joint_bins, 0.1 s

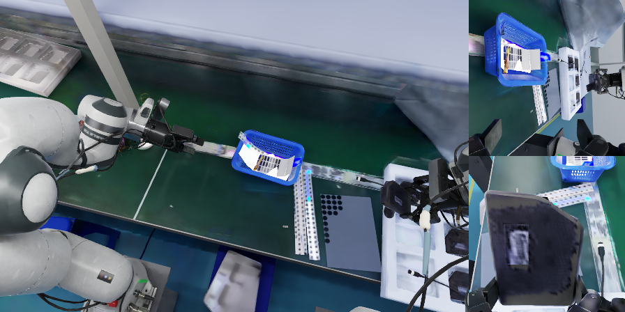R joints -11 -6 -14 -141 29 117 -129, 403 -433 200, -1 52 -86, 100 -6 -4, 83. L joints -6 -8 16 -149 -68 110 55, 418 213 248, 10 -89 -44, -7 -45 89, 89. Camera -25 -12 1076, 47 12 -88, 24 -97 0

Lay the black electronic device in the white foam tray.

127 127 128 127 118 135 129 122 131 127 130 129 136 130 118 255
